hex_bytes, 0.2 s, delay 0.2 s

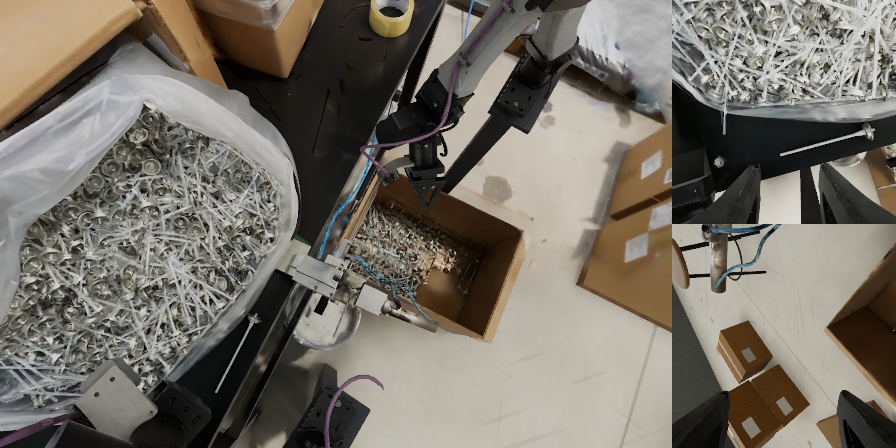R 195 789 251, 13 67 -73, -2 73 68, 56. L -232 529 -107, -41 86 29, 67 7 74, 30. Camera 783, 0 97 24, 100 0 0

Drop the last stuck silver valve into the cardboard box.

7F38107817BB7F780E60C7778A081E81182F87DAEF
